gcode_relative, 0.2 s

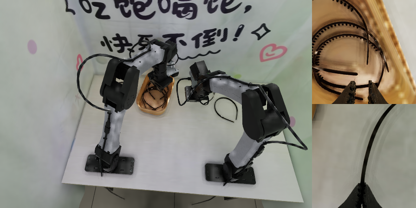R 335 -88 46, 27 18 -95, 17 -98 -14, 4. L 352 61 82, -3 -4 -100, -68 -74 5, 16. Camera -177 50 824, 51 3 -86, 7 -100 1

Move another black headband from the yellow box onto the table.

T1 G91 G1 X0.3 Y0.0 Z-6.0 A0.0 B0.0 C0.0 S0.0
T2 G91 G1 X1.8 Y-3.2 Z-9.4 A-1.4 B0.5 C0.2 S17.4
